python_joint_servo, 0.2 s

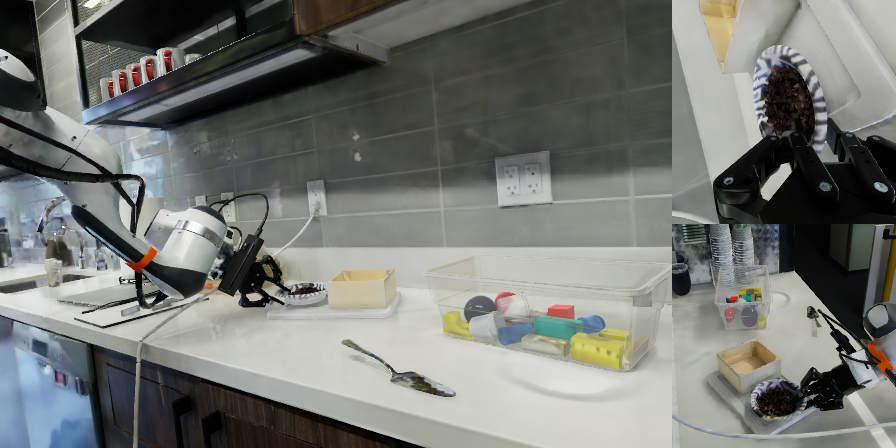R joints 63 58 -51 -100 -42 175 12, 751 233 38, 75 -28 -60, -56 21 -80, 30. Camera 16 -514 266, 79 61 -6, 60 -79 -9
arm.servo_j([1.093, 1.007, -0.891, -1.737, -0.726, 3.053, 0.211])
arm.gripper.move(0.030)

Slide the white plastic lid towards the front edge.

arm.servo_j([1.198, 0.949, -0.948, -1.845, -0.745, 3.053, 0.234])
arm.gripper.move(0.029)
